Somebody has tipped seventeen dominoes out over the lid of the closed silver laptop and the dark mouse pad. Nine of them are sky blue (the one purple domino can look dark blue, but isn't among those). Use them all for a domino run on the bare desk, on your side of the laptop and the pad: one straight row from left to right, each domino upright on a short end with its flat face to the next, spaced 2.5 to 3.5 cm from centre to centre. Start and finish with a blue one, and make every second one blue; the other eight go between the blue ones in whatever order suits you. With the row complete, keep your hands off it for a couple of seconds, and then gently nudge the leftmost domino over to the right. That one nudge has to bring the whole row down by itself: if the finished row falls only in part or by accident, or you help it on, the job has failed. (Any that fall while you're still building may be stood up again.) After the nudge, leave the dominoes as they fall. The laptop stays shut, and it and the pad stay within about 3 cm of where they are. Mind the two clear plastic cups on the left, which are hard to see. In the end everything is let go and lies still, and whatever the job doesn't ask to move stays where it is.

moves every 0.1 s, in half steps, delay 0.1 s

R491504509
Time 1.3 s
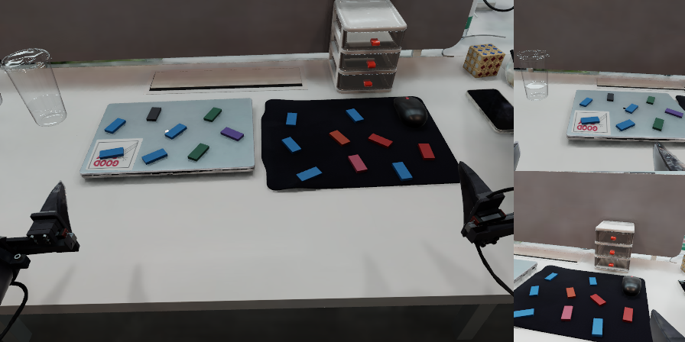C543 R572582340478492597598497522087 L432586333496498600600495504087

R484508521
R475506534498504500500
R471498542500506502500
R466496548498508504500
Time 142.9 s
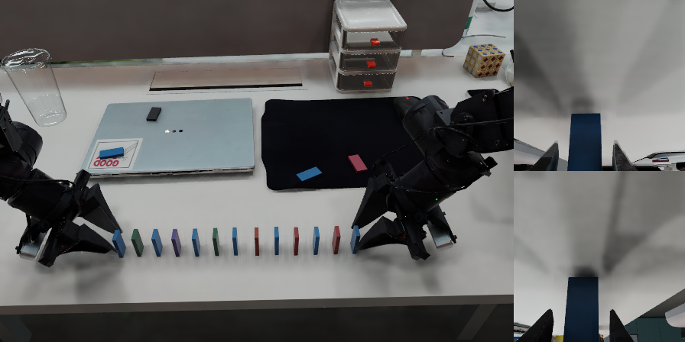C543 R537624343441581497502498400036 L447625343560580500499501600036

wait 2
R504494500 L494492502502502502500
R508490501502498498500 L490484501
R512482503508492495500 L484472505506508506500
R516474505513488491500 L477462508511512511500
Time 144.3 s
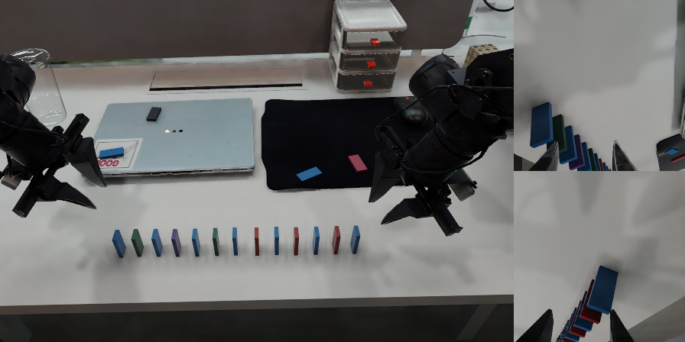C543 R545613348463592512539527412036 L439611358536593512534475591036

R518480529530470478500 L492486560528528526500
R518482533530472476500 L491486562528528526500
R515484535530472476500 L491488564528526526500
R511486539532470478500 L493490564528526526500
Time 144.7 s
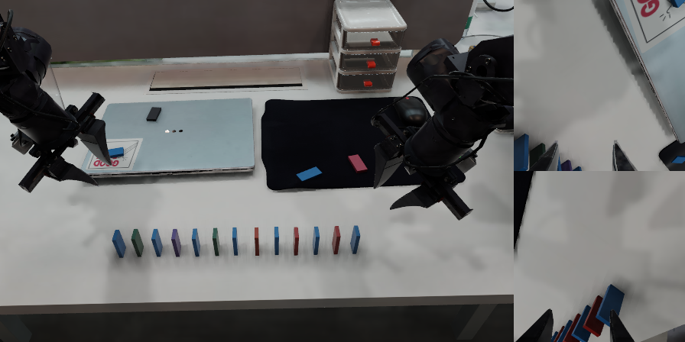C543 R548611353473594521557534425036 L439609368525594522552468579036

R509490543532470478500 L495492564528526526500
R507492545532470478500 L495492566530528526500
R507496547532470476500 L495492568530528526500
R505500546532470476500 L497490570530528528500
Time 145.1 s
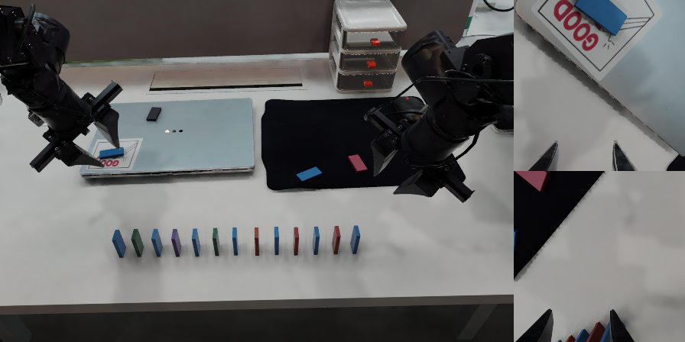C543 R549610360479592532572537441036 L439609377517593532567465565036

R505504544532472476500 L499492570530526528500
R503506542532472476500 L499492570530526526500
R503506544532472476500 L497492570532526526500
R501506544532470476500 L499492570532526526500
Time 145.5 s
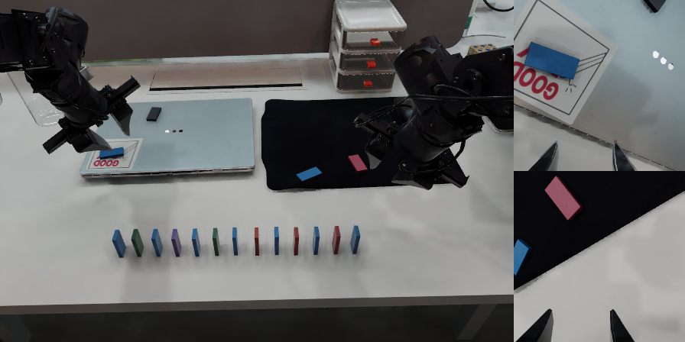C543 R550612366484588545586535462036 L440610388510589544582467548036

R501506544532470476500 L501494570532528528500
R499506544534472478500 L501498568530528528500
R497508544534472478500 L501498568532526528500
R497508544534472476500 L501498568532526526500
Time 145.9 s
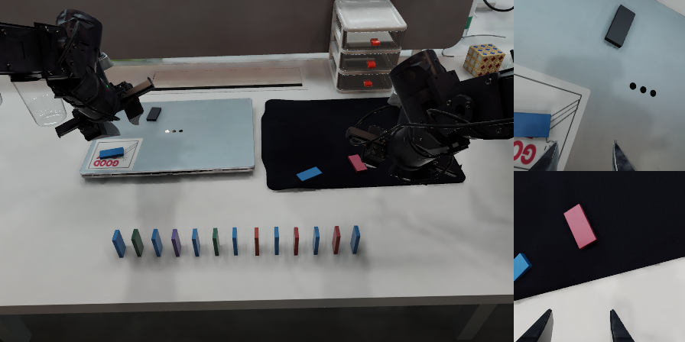C543 R550616374486580559595527487036 L441612401506581558594475525036

R497510542534472476500 L501498568532526526500
R495510540534472476500 L501498568532526526500
R495508538532472478500 L503500562532524526500
R495504536532476480500 L504500556530522524500
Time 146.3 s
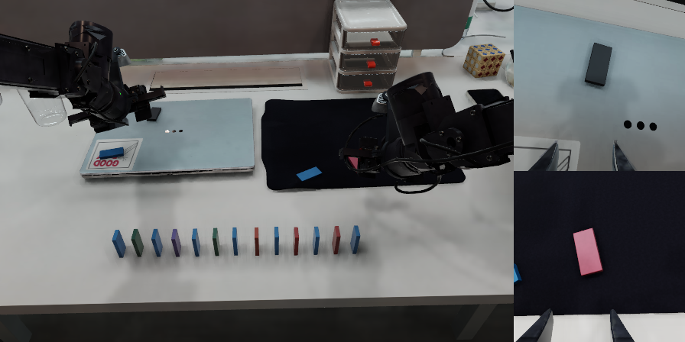C543 R549620379485571569599514508036 L442615411506572569599486506036

R498498526523484488500 L501492540521514518500
R498498522519488489500 L499492536519512513500
R498500522517488491500 L499494534519512513500
R499502518515490493500 L500492532517510511500
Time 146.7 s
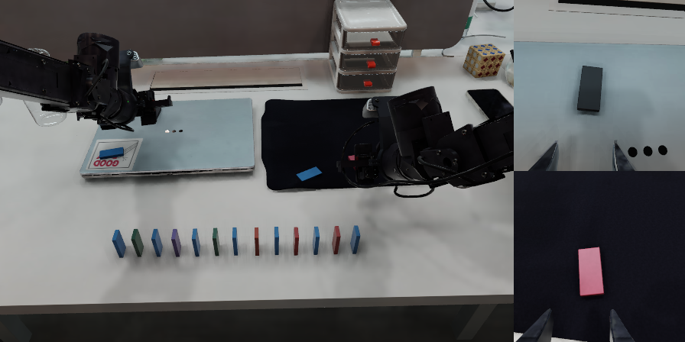C543 R549621382483566573598507516036 L443617415506567574600493499036

R499500516512492495500 L500492526515508509500
R497498514512492495500 L500492524514508507500
R499502512510492495500 L500492524514508507500
R499498512508494497500 L501490520512504507500
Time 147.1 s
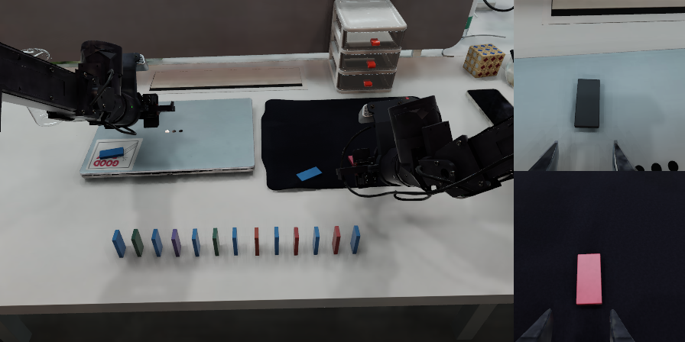C543 R549623383482563576598503522036 L443620418507564577600497493036

R499498512508496497500 L499490520512504507500
R497500512508496497500 L499492520512504505500
R499498510506496498500 L499490518510504505500
R499496508506498498500 L499486516510502503500
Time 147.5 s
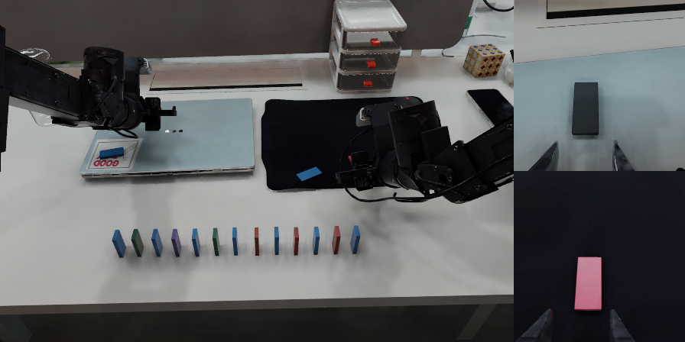C543 R548624384481562576597501524036 L443621419507563578600499491036

R499494508506498500500 L499484514510502503500
R500496506 L499484514508500503500
R500494506 L499486510506500502500
R500494506 L497484510506500502500
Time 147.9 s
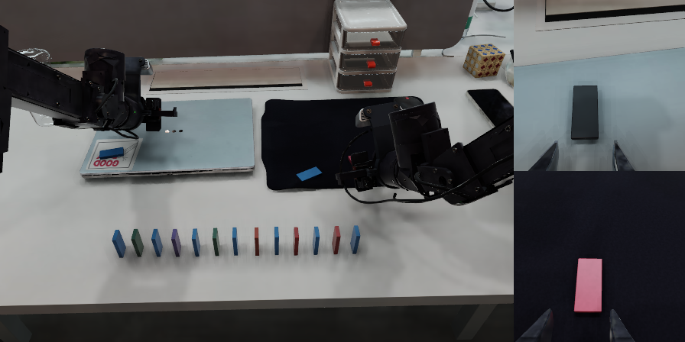C543 R548624384481561577597500524036 L443621420508562578600500491036

R500494506 L497486508506500502500
R502494504 L497484508506500502500
R500494504 L497484510506500502500
R500496504 L497484508506500502500
R500496504 L497486508506500502500
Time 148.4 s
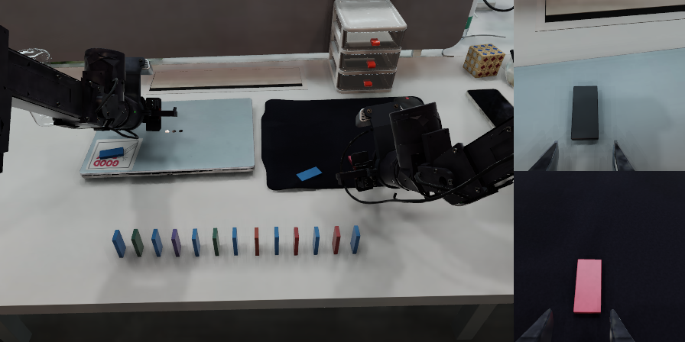C543 R548624384480560577597500524036 L443621420508562578600500490036

R500496504 L497486508506500500500
R500496504 L497486508506500500500
R500496504 L497484508506500502500
R500496502 L497484508506500502500
L497486508506500502500
L497486508506500502500
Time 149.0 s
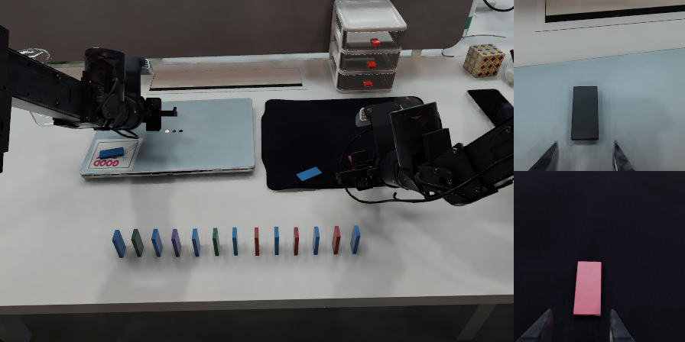C543 R548624385480560578597500525036 L443621420508561579600500490036

L497486508506500502500
L497484508506500500500
L497486508506500500500
L497486508
L497486508
L499486508
L499488508
L497488508
L499486508
L499486508
L497486508
R497508508 L499496516
R495518516 L500504524
R492528521 L502514528
R492530523500502500500 L502514530
R494524522 L500508528506498502500
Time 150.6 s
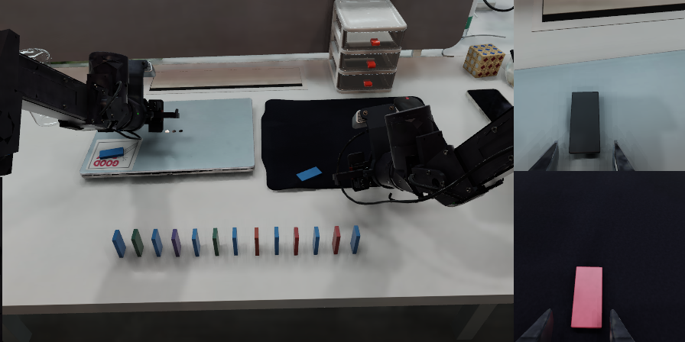C543 R547628388480560578597500525036 L443625424508561579600500490036

R497518516 L500502522
R499510510 L501504514
R500508506 L499504508
R500506504500502498463 L498504504500498500464
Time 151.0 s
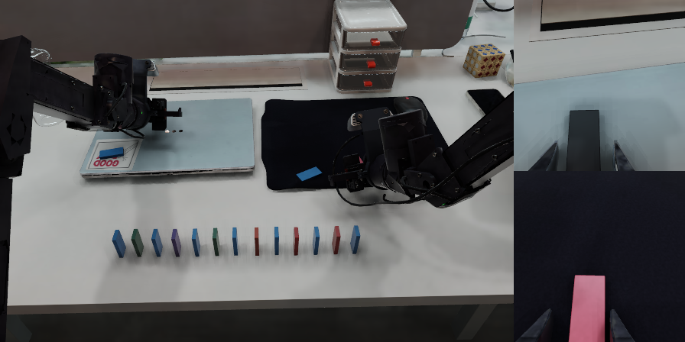C543 R546630390480559578597500524030 L444625427507559580600501491029

R502506502498502498463 L498504502500498500464
R502506500498502498477 L500504500500500500478
R502506498498502498481 L500504500498500500481
R502506498498502498481 L500504500498500500481
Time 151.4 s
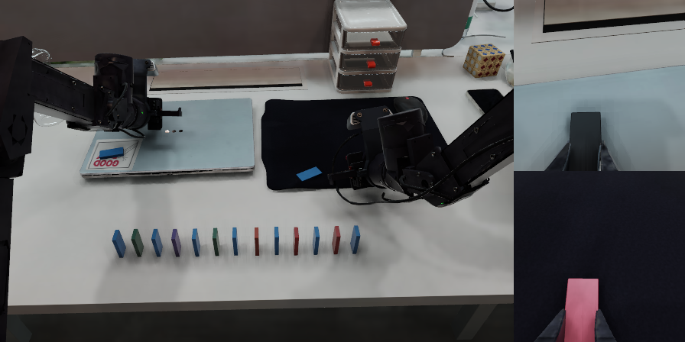C543 R546629391481559579597500524020 L443625427506559580600501491020

R502508498498502500481 L500504498498500500481
R500500496 L500494496
R502492494496502500490 L499486492498498498490
R503482490490508505490 L497474480492494493490
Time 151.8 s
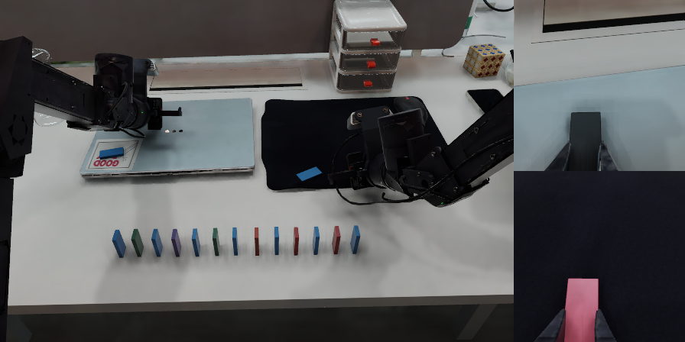C543 R547629390481559578597500524020 L443625427506560580600501492020

R503472488485514509490 L496460474489490489490
R503470482479520514490 L492452467485482483490
R506472478473526518490 L491452461482476479490
R508474475468528520490 L487458455478472476490
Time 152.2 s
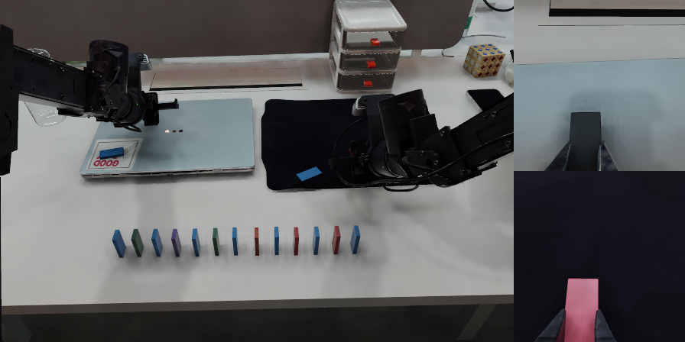C543 R547621388484567573599512511019 L443619419505570572599489503020

R510472471466530522490 L486460451478472476490
R511474467466530522490 L484466447478472476490
R509474465466530522490 L484470445478472476490
R509476463466528522490 L486474443478472476490
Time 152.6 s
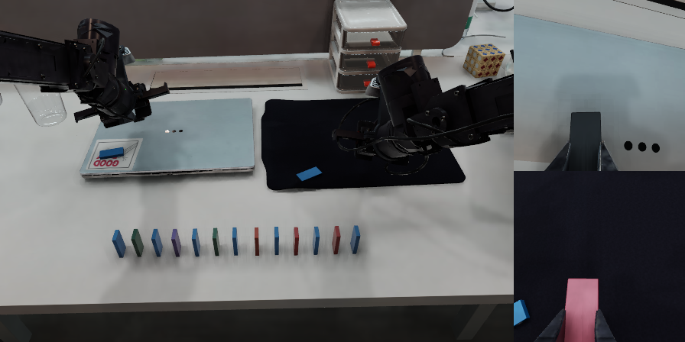C543 R548614384486577562596525490019 L441614408505580560595478523020

R509476463466528522490 L486476443478472476490
R511478461468530522490 L486476443478472476490
R511478457468530520490 L486480441476472476490
R509480455466530520490 L488482441478474476490
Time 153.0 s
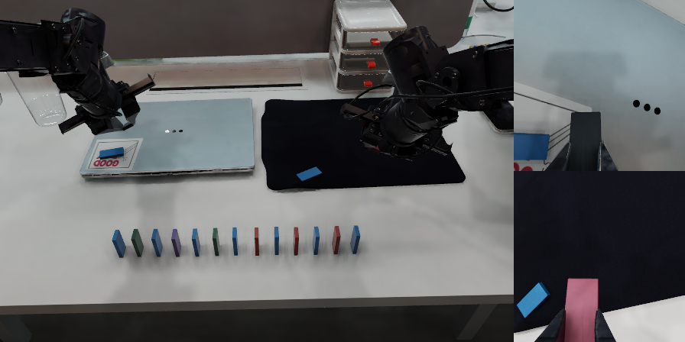C543 R549609378485585551589534469019 L439612397507588548585470542020

R509480455466528522490 L489484439478474476490
R510486451466528522490 L489488439478472476490
R510486449466530522490 L489492437476472476490
R508490446468530520490 L491492437476472476490
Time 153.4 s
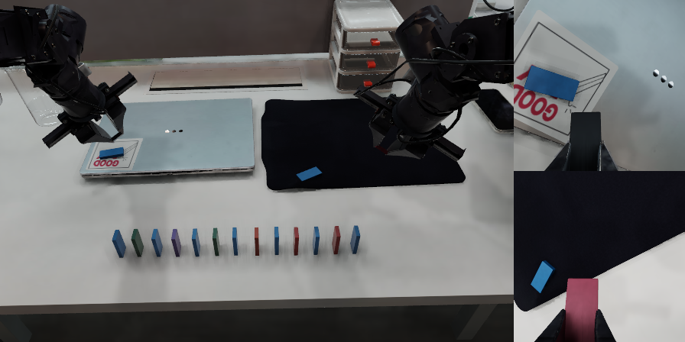C543 R550605371481590539578538450019 L437610387513592537574466558020

R508492446468530520490 L491494437476474476490
R508498446466528522490 L491496435474474474490
R506502446466528522490 L493498435474474474490
R504508446466528522490 L495498435474474476490
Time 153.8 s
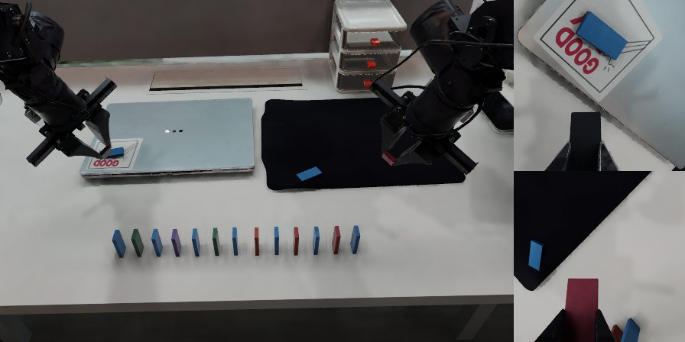C543 R551604363474593526562537431019 L435610376522594524557467575020

R504514446468528520490 L497498438476474476490
R502522446466528520490 L497502438476474476490
R500524450466530520490 L495504435476472476490
R497528454466530522490 L497506438476474476490
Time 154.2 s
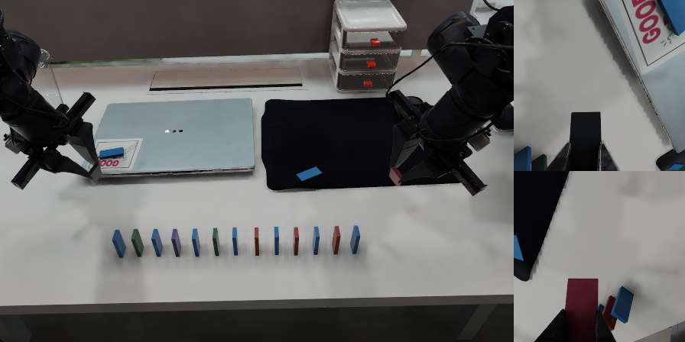C543 R551606354466593515544530416019 L434612364533594514540473588020

R497532456466528522490 L499506438476474476490
R493534461468528522490 L502510440474474476490
R490534467468528522490 L502512440474474474490
R488534473470528522490 L506516444476474476490
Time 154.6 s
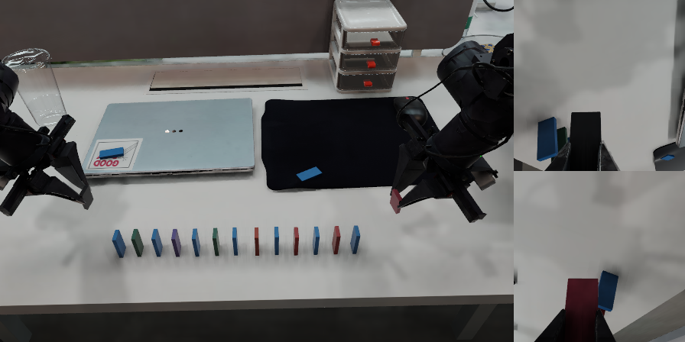C543 R550613347454588505523517404019 L434615352546589505519485597020

R490534477470524520490 L506516450478476478490
R493522483479516512490 L506506472487486487490
R491520485483514509490 L508508479489488487490
R491520487483512509490 L510512479489488487490
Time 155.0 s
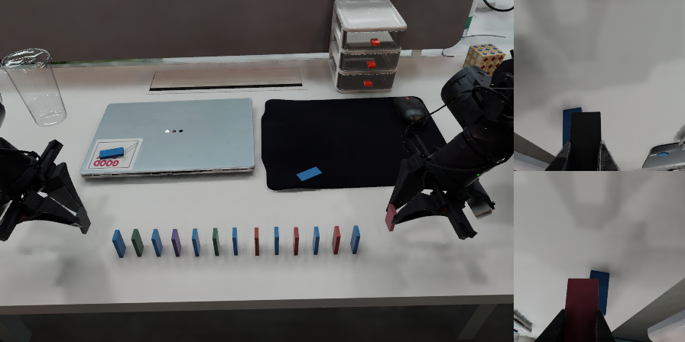C543 R549617346447585502511509401019 L435618346553585502508493599020

R493518487483510509490 L507512481491490489490
R493516487485508507490 L507512488493492491490
R493514487488508505490 L509512493492492493490
R493514489488508505490 L509512491492492493490
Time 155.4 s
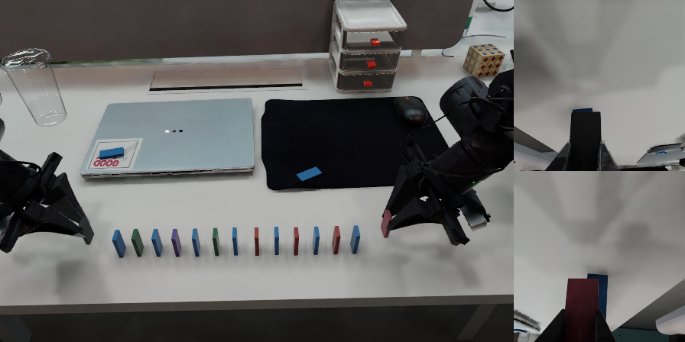C543 R548619345444583500506504400019 L436620344556583501504497600020

R495512490490506505490 L507508492494494494490
R495512490490504505490 L506508494494494494490
R495512490488504503490 L506510496494494494490
R495512490490504503490 L506508496496496496490
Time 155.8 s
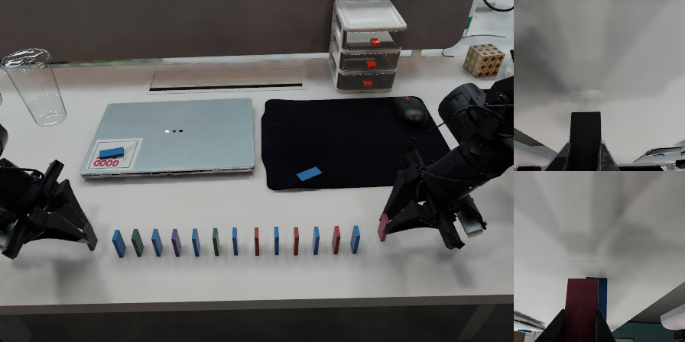C543 R547621345442581499503502400019 L437622343558581500501499600020

R495508490492504503490 L506504498
R497506490492502501490 L504502498498498496490
R497504490492502501490 L504500498
R497504490492500501490 L504500496
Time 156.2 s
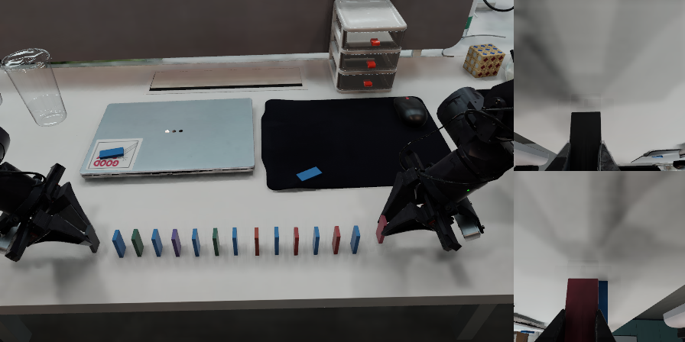C543 R547621345441581500502501400019 L437623343559581500500499600020

R497504490492500501490 L504498496
R499504490494500500490 L504498496
R499502490 L502498498
R499502490494500500490
